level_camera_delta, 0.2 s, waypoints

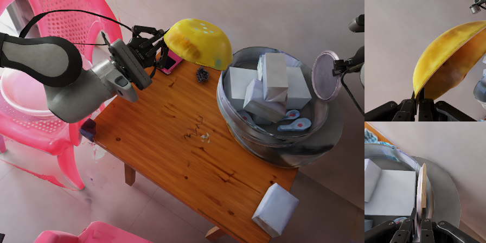R 549 554 529, 5 90 42, 99 -11 10, 10. L 51 520 569, 73 -26 63, 64 60 -49, 5. Camera 864, 14 86 50, 99 -16 0

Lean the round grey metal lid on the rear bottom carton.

R491523500501500491490 L500500500500500500495
